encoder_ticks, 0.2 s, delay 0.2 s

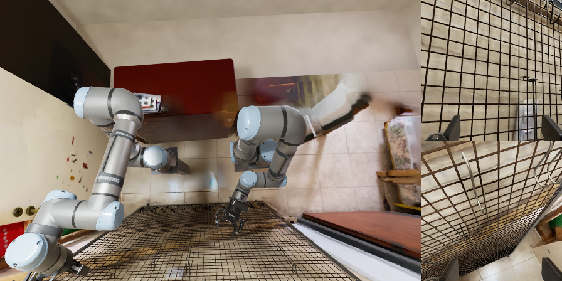R joints -96 -69 -92 -83 82 15, 405 -518 1595, 41 -19 -89, -40 -92 1, 88. L joints -92 -84 -156 -106 -62 167, 396 26 1310, 84 -50 20, -53 -84 10, 88. Camera 151 -21 2401, -20 1 -98, 6 100 0
952,1261,1002,1100,2977,2216,88,1004,1090,273,837,1347,3948,88

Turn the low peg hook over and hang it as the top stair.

952,1261,1001,1100,2977,2216,88,837,970,313,913,1138,4016,88
